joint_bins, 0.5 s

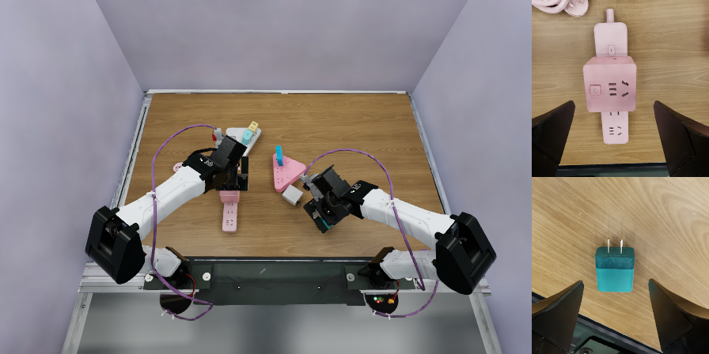R joints 42 71 41 -40 2 3, 171 -156 46, 24 20 -95, 62 -78 -1, 66. L joints -37 78 60 -45 -17 -31, 264 155 121, 51 -2 -86, -2 -100 2, 82. Camera -155 34 940, 48 0 -88, 0 -100 0

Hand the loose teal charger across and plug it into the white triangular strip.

128 136 123 142 128 128 204 126 126 138 116 127 125 255
